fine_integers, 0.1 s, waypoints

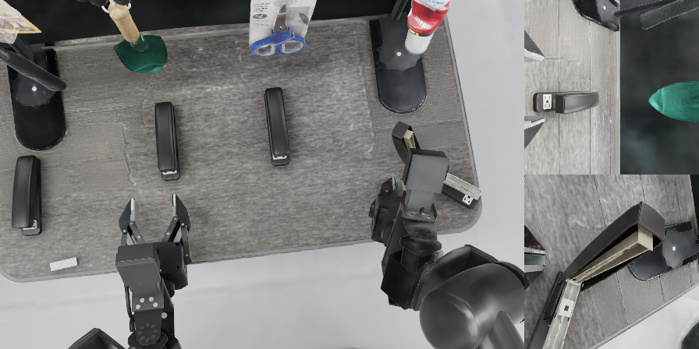R 417 -236 19, 56 -17 -81, -30 -95 0, 11. L 430 123 63, 91 -1 -42, -2 -100 -1, 53. Camera 291 -15 942, 19 -2 -98, -13 -99 0
41685,-23636,1912,28690,-4371,9367,1142,43020,12285,6349,26445,-262,16902,5344

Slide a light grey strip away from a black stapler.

41404,-23251,2225,28759,-4311,9337,0,42510,14284,6264,26361,-255,16891,5628
